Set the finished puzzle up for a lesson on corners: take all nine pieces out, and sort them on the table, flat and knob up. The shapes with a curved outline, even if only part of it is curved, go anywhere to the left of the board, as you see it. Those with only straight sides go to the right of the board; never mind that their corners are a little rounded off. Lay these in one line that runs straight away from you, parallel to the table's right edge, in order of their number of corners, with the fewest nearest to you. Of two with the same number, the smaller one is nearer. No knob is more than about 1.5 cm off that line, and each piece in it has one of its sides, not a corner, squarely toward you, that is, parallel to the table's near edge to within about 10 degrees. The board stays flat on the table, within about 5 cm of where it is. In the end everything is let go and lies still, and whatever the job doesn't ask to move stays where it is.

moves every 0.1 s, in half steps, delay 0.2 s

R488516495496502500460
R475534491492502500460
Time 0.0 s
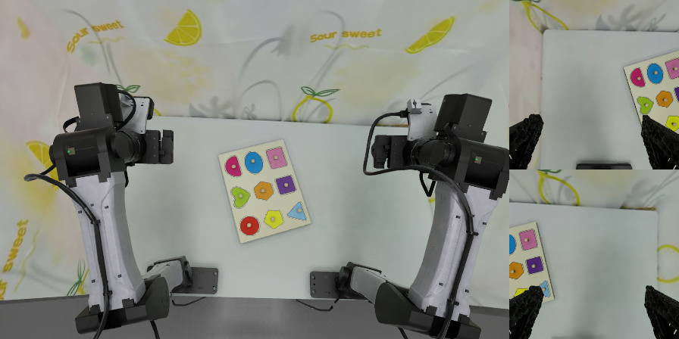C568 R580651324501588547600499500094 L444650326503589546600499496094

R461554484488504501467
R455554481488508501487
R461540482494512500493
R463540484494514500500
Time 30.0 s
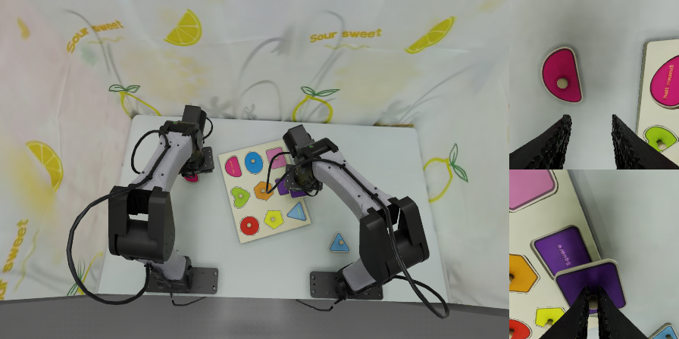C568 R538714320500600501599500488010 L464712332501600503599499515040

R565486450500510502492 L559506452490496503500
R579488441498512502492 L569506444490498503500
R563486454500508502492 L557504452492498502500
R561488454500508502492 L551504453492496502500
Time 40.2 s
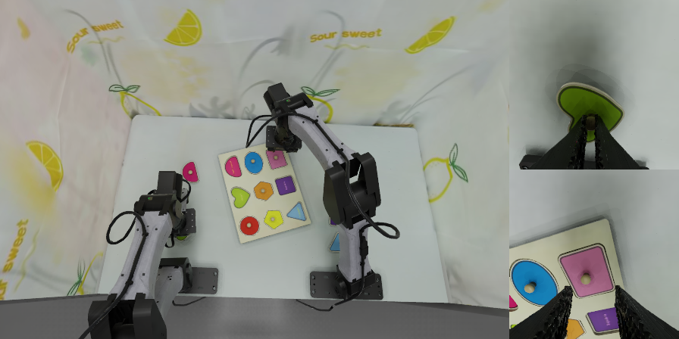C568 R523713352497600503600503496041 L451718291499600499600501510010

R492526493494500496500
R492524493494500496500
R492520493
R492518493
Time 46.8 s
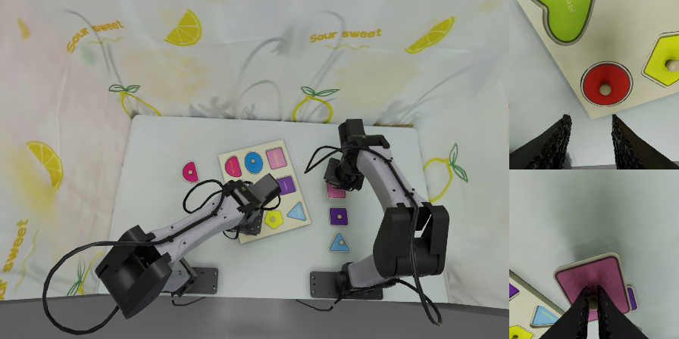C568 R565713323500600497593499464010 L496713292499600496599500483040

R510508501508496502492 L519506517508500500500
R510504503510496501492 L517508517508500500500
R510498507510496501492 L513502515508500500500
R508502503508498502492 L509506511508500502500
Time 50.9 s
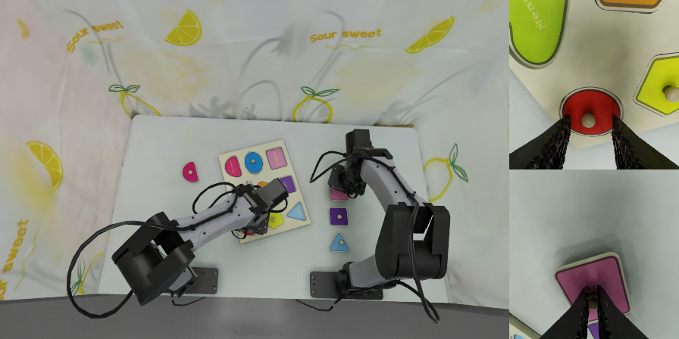C568 R569722324500600504594502465010 L500722294499600499599501484040

R500522500496500500515 L496514496500500500468
R500516500498500500512 L492514495498500500482
R500514498 L493516490
R500514498 L493516490
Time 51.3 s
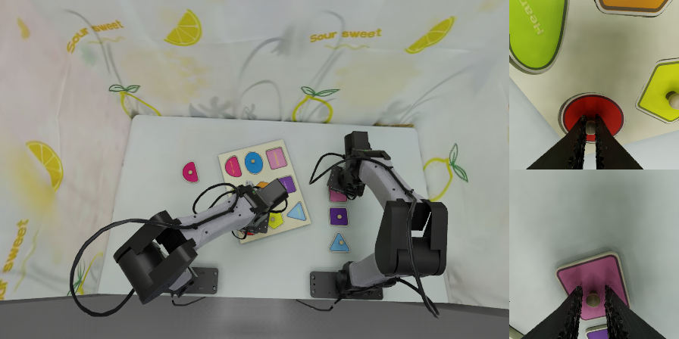C568 R569724323500600504594502465023 L500723295499600501599501483010

R500512498 L495516490
R500492498 L493494490496500500490
R500474498 L493474490496500500490
R496452496496500500518 L494454492496500498491
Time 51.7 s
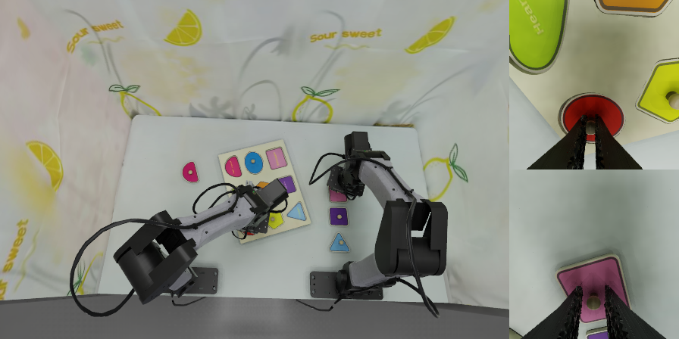C568 R569724324500600505594502465023 L500723295499600501599501483010

R494430496496498500518 L492434497
R469428486498490500510 L470428508
R442440472494482500500 L449434515
R444462463492482500500 L446456509
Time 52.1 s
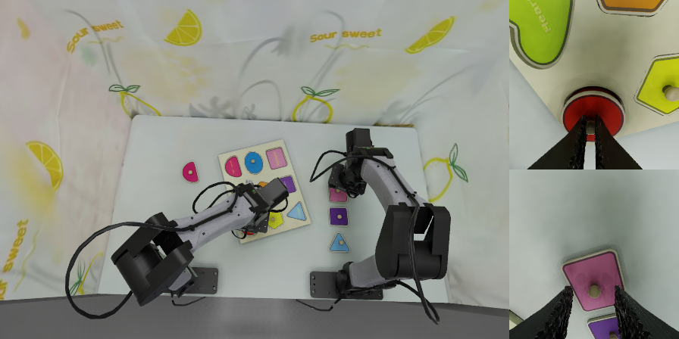C568 R569719324500600506594502465041 L500719295499600501599501484010

R436476462490480499500 L440470508494506500491
R433482460492482498500 L436478510494508500491
R419484455494478498500 L423480517496508498491
R441488460494486498500 L438484506496508498491
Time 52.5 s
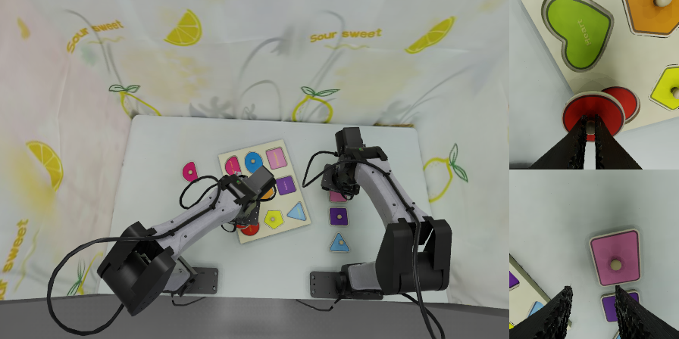C568 R560714321499600505597502477041 L492714299499600501599501487010

R445494455492488497500 L438490500496512498491
R441498450490486497500 L434494498494512500491
R424500443490480497500 L420496507494510500491
R447498453492486497500 L440494500494510498491
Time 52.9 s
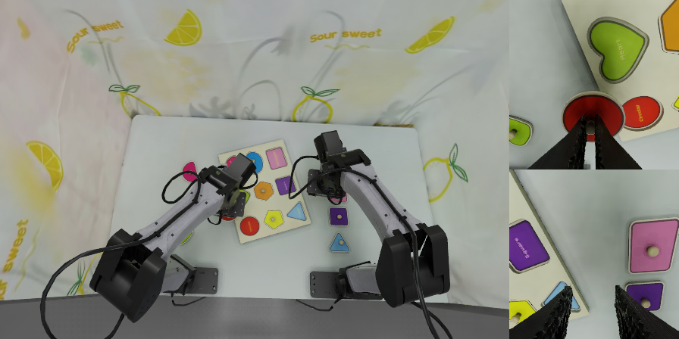C568 R549712317497600506599503489041 L483712304500600502599501487010

R449498455492488495500 L442496500494512498491
R445498453492486495500 L438496500494514498491
R429498446494480494500 L424496507496510498491
R447498457494486494500 L444496499496510498491
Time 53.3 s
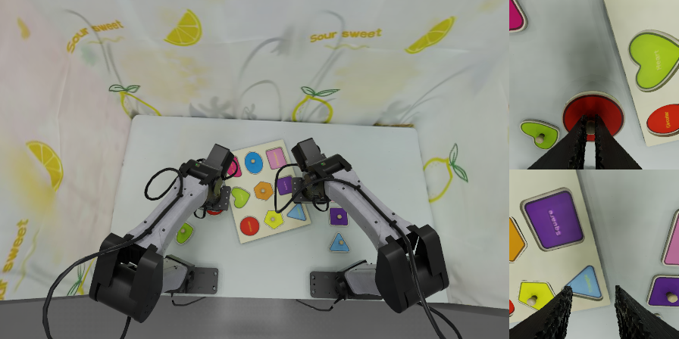C568 R538712312497600504600503501041 L472712308499600502599501488010

R450496463494488494500 L448496499496514496491
R450496467494490494500 L448498503496514496491
R442496466494486494500 L444498507496510496491
R446496471496488494500 L454498509496510496491
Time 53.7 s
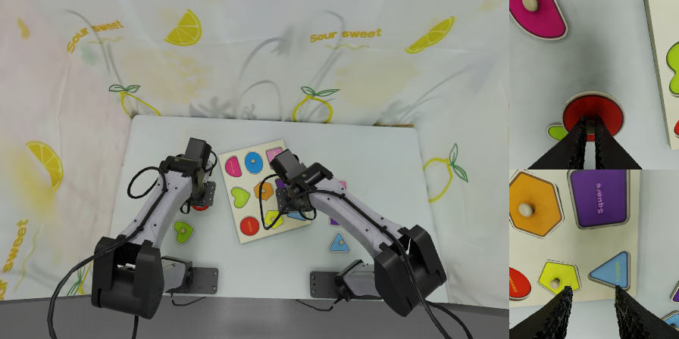C568 R528712306496600503599503514041 L462712311499600501599502488010

R456498477496492492500 L467496510498512496491
R471498482496496492500 L477492513500510496491
R481506487496500492500 L487496513502510496491
R491514491496502492500 L495504512502508496491
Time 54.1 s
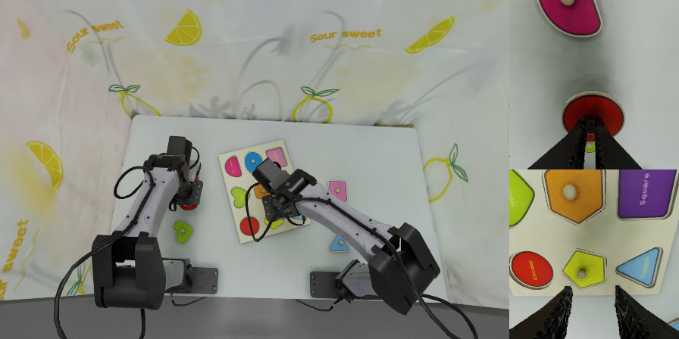C568 R520711301496600503597503523041 L454714311498600498599502487010

R494518492496504492500 L497508510504506496491
R494522494496504494500 L497510512504504496491
R494524494498502494500 L497514508504504496491
R494528496 L498520504
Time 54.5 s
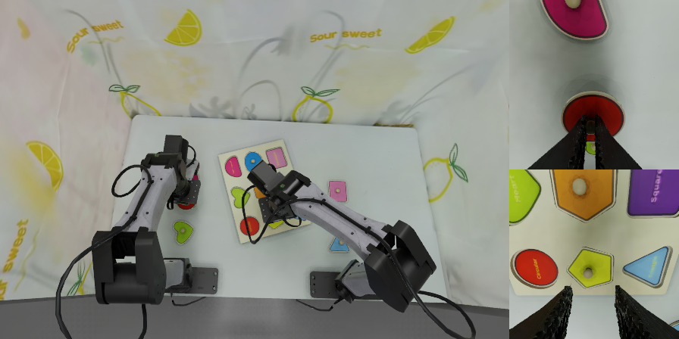C568 R518712300497600502597503523041 L452714312498600498599501484010

R496530496498502494500 L500522500
R496526496498502494500 L502518496
R496520496 L502512496
R498516496 L500506498
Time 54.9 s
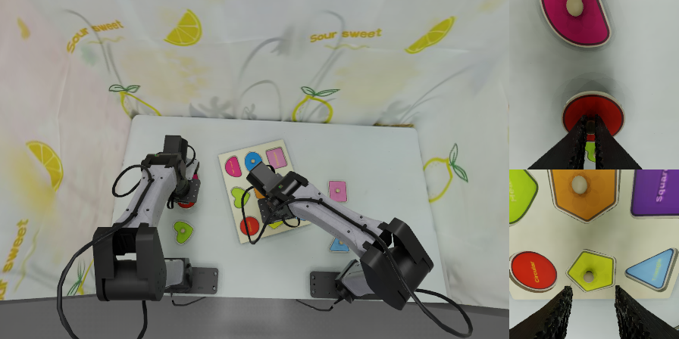C568 R518714300497600501597503523041 L452716313498600499599502484010

R498516494 L500504496
R500516494498502494500 L502506496
R500514494498502494500 L502506496
R500514492498502494500 L502504496
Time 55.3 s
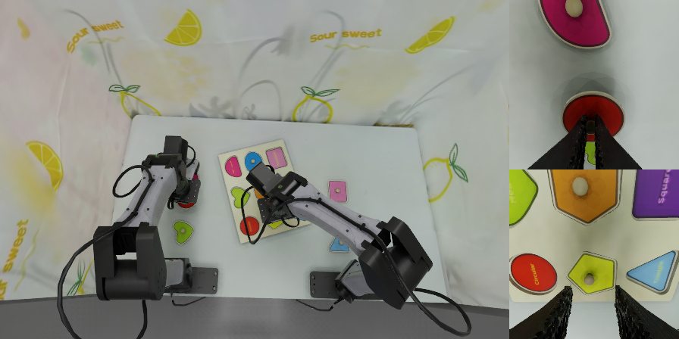C568 R518715301497600502597503523041 L452717314498600500599502484010

R498514492498502494500 L500504494
R498514494498502494500 L500504494
R498514494498502496500 L502504494
R500514494498502496500 L502504494
R500514494498502494500 L502504494
R500512494498502494500 L502504494
R498510496498502494500 L502504494
R498510496498502494500 L502504494
R498510496498502494500 L502504496
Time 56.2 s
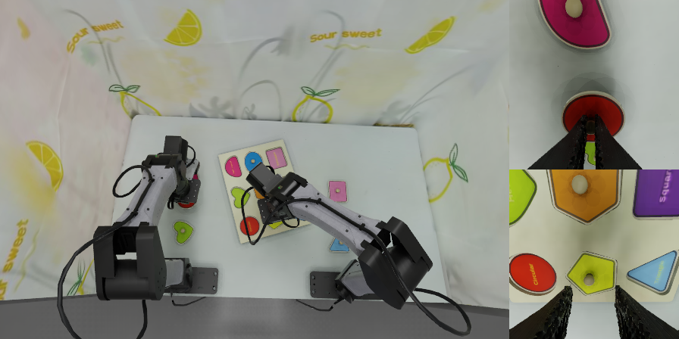C568 R518715301497600502597503524041 L452717314498600500599502483010

R498510496498502494500
R498510494498502494500 L504500502
R498508496 L506498502
L506498502
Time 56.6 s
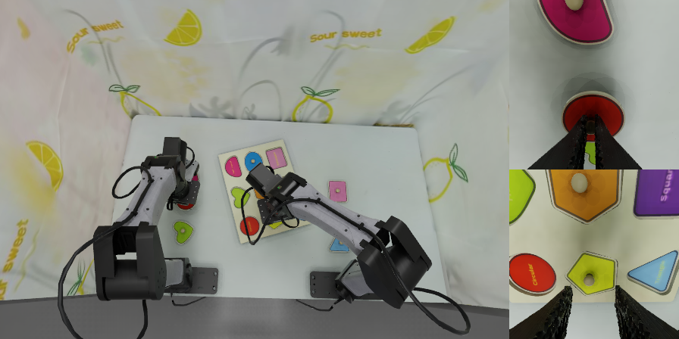C568 R518716300498600501597502523041 L452718313498600499599501483010

L506498502
L506498502
L506498502
L506498502
L504498502
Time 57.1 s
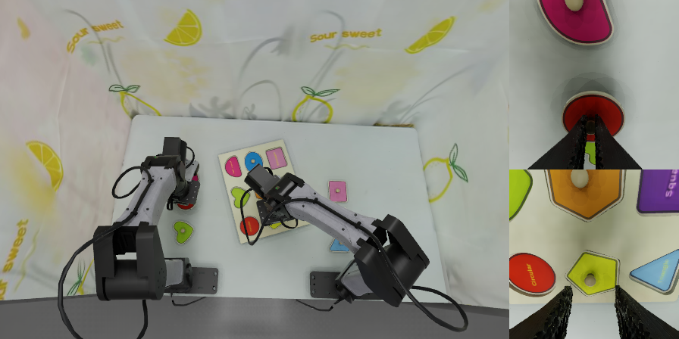C568 R517717300498600500597502523041 L452718313499600499598501483010

hold
R500498504
R500498504
R500498504
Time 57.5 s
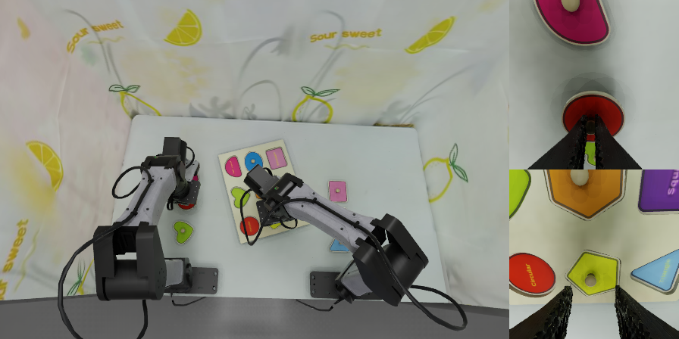C568 R517717299499600500597501523041 L452718313500600499598500483010

R500496502
R500496502
R496506500 L498508504
R494518498 L496520506
R492526497 L494528506
R494532498 L496534502
R500532496 L498532502
R504530496 L498526502
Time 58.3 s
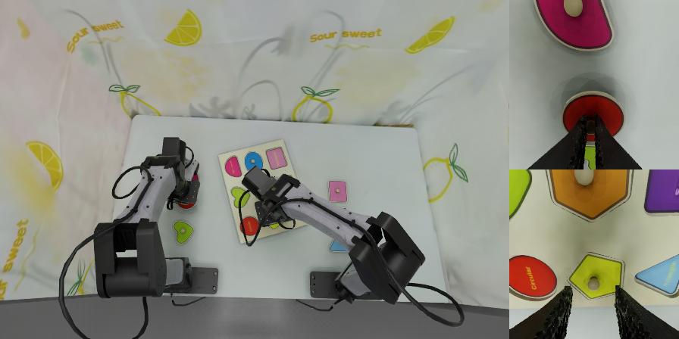C568 R516719299499600500597501523041 L452720314500600500599500483010

R504532498 L498524502
R504538498 L500522500
R506532496500500500468 L500518498500500500514
R506522496500500500468 L500512498498500500514
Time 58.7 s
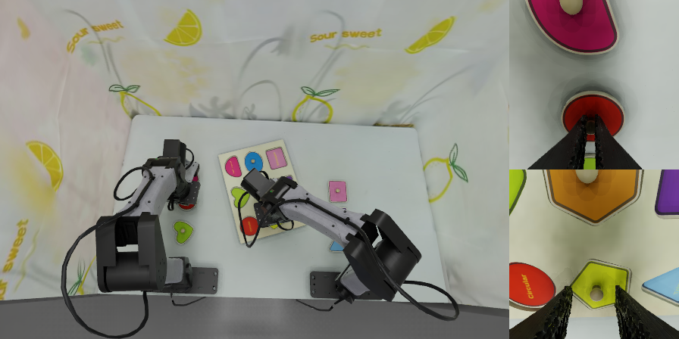C568 R516722299499600500597501523041 L451723314500600500599500483010

R506516496500500500483 L500508498498500500512
R505518492 L500508498
R505518492 L500506498
R505518492 L500506498
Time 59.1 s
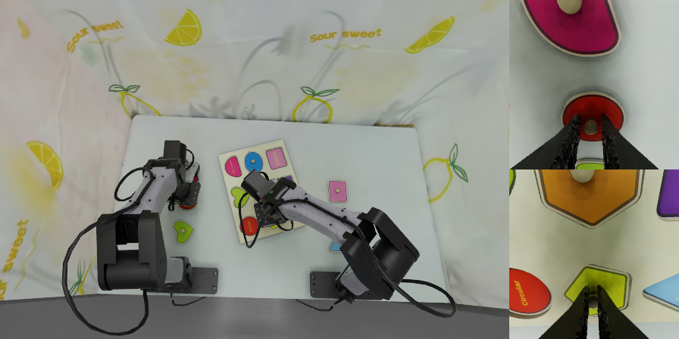C568 R516723300500600501597500523010 L451724314500600500599500483022

R505494492498500502491 L500488498
R505470492498500500491 L500468498
R506448496498502502492 L502444500498500500519
R508426500498502502492 L506422504500498500519
R529424516500510502492 L527420516502496502510
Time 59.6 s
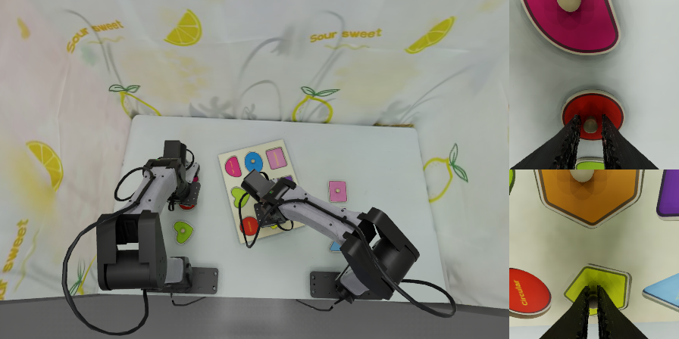C568 R516723300500600501597500523010 L451723314500600499599500483027

R556434529498516502492 L547432519498492500500
R559458522496516498492 L543458509494492500500
R566472526496516498492 L547476511492486500500
R564478532496514500492 L551490515490484501500
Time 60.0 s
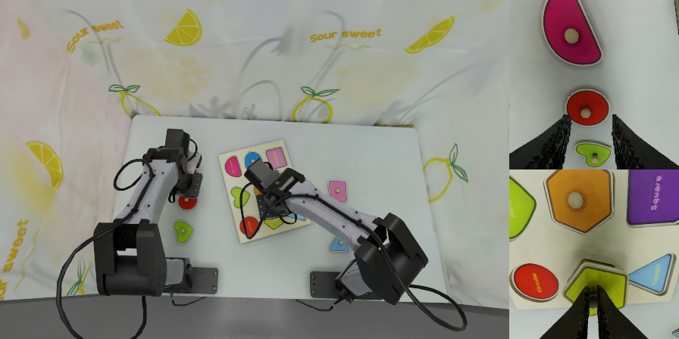C568 R519714304499600502599501516010 L455713319500600503598500482041

R573478546498518502492 L564492528492482502500
R556478535500512502492 L550490523496484502500
R552482533500510502492 L548490525496482502500
R556486535498510502492 L550490527496482502500
